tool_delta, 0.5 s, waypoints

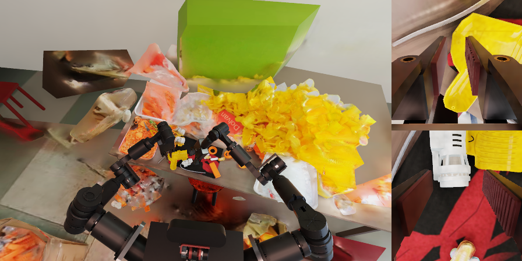R 2 1253 600, -31 95 7, -24 -15 96, 52. L -151 1254 618, 0 100 1, 91 0 42, 19. Camera 1295, 2 84 55, 100 -2 0

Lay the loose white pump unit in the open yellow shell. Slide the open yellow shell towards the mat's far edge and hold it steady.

R495497512500500500469 L500498513501499500481
